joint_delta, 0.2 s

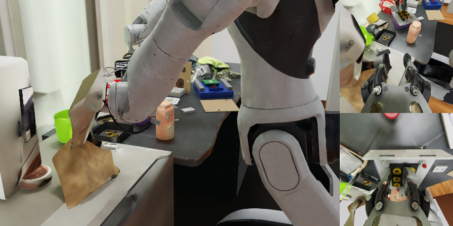R joints 20 -87 -64 -64 118 44 16, 488 -132 81, 0 0 -100, -66 -76 0, 31. L joints 63 2 -23 -111 46 -23 28, 309 258 180, 43 -80 -42, -88 -47 -1, 34. Camera -169 1136 543, 36 -86 -35, -92 -39 -1

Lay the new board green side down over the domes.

R510502502490502501500499 L500500500500500500500499
